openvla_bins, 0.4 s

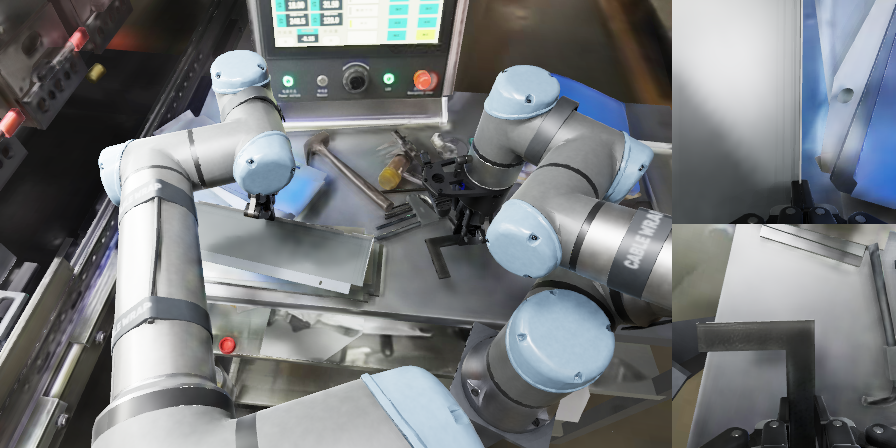R 222 19 781, 0 57 82, -19 -80 56, 20. L -126 -18 833, 0 58 81, 25 -79 56, 2. Camera 764, 0 -58 -82

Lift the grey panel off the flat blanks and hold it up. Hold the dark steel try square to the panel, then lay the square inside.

100 116 134 128 145 153 1 127 118 124 128 119 115 0
